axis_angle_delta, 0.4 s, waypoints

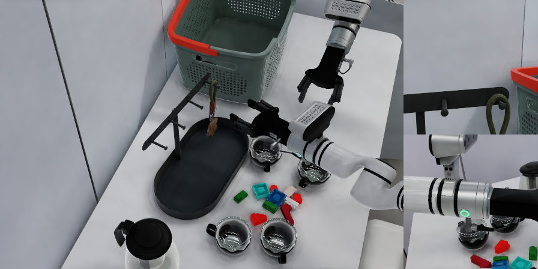R 320 -73 160, 10 92 -38, 97 -17 -15, 58. L 461 17 160, 90 -40 -17, -40 -91 0, 48. Camera 271 814 1060, 22 -60 -77, -94 -34 0

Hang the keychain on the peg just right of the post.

right position: -0.1 0.2 0.0; rotation: 0.57 0.22 0.79 0.3
left position: 1.3 -0.2 -0.6; rotation: 0.04 0.05 1.00 5.1; gripper: 4.8
